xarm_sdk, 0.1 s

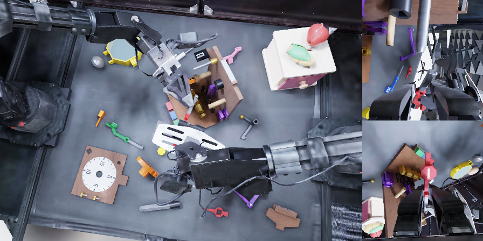R -10 -2 159, 47 20 -86, 16 94 31, 5. L 47 -5 168, -62 -71 -33, -22 -24 94, 18. Camera -128 -18 718, 23 4 -97, 13 -99 -1
right.set_servo_cartesian([-9.8, -2.5, 158.5, 159.9, 24.2, 161.5])
right.set_gripper_position(69)
left.set_servo_cartesian([46.9, -5.4, 168.5, 109.4, -0.3, -41.5])
left.set_gripper_position(232)

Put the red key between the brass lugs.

right.set_servo_cartesian([-9.9, -2.5, 159.0, 159.9, 24.1, 161.5])
right.set_gripper_position(0)
left.set_gripper_position(205)
